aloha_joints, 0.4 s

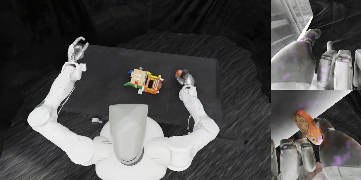R joints 33 -47 31 63 -69 -29 -5, 566 -354 43, 60 47 -65, -62 78 -1, 33, tips -46 -76 199, -46 -120 200, -24 -78 98, -3 -82 92, 18 -87 80. L joints 82 -62 -6 80 -4 -18 24, 630 297 384, 60 -79 15, 80 57 -19, 32, tips -46 73 197, -45 113 197, -25 75 101, -5 78 96, 15 80 86. Camera 42 -27 1288, 30 1 -96, 2 -100 -1
[1.438, -1.088, -0.103, 1.396, -0.063, -0.318, 0.411, 0.34, -0.046, 0.073, 0.197, -0.045, 0.113, 0.197, -0.025, 0.075, 0.101, -0.005, 0.078, 0.096, 0.015, 0.080, 0.086, 0.583, -0.814, 0.536, 1.092, -1.200, -0.511, -0.086, 0.34, -0.046, -0.076, 0.199, -0.046, -0.120, 0.200, -0.024, -0.078, 0.098, -0.003, -0.082, 0.092, 0.018, -0.087, 0.080]

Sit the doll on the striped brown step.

[1.438, -1.088, -0.103, 1.396, -0.063, -0.318, 0.411, 0.36, -0.046, 0.073, 0.197, -0.045, 0.112, 0.197, -0.025, 0.075, 0.101, -0.005, 0.078, 0.096, 0.015, 0.081, 0.086, 0.586, -0.869, 0.540, 1.181, -1.201, -0.510, -0.140, 0.00, -0.046, -0.076, 0.199, -0.046, -0.120, 0.200, -0.024, -0.078, 0.098, -0.003, -0.082, 0.092, 0.018, -0.087, 0.080]
